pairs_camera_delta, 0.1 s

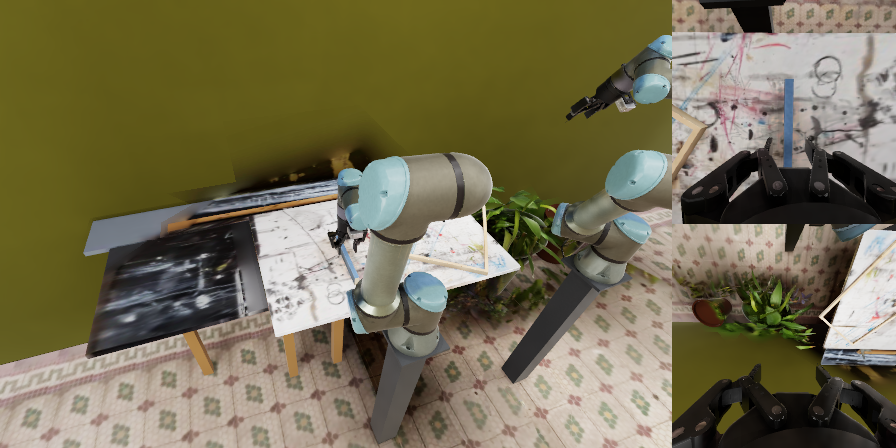R 884 -393 1239, -18 35 92, -94 20 -26, 87. L 39 94 1210, -2 75 66, -95 18 -24, 56. Camera 929, 1 -75 -66

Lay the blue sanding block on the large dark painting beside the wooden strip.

R: grip=+1 | L: position x=+0 y=+21 z=+19 grip=-7
